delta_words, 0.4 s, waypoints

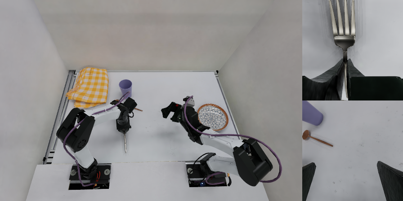R 127 821 499, -36 34 87, 83 54 13, 96. L -139 925 419, -5 98 18, 99 3 16, 7. Camera 950, 2 82 57, 100 -2 0

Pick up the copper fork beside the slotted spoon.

R right 0 L right 3 up 22 away 3 tipaway 1 tipright 1 close 7
